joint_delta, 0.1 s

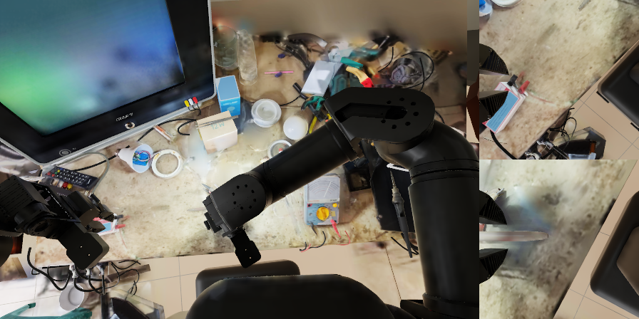R joints 84 -172 -58 -115 24 -1 61, 260 58 16, 11 5 -99, -43 90 0, 28. L joints 80 78 73 -135 -11 -14 -82, 263 348 139, 0 -1 -100, -66 75 -1, 19. Camera 163 21 777, 33 -4 -94, -11 -99 0

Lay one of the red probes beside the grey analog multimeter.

R500500500500500500500472 L500500500500500500500501
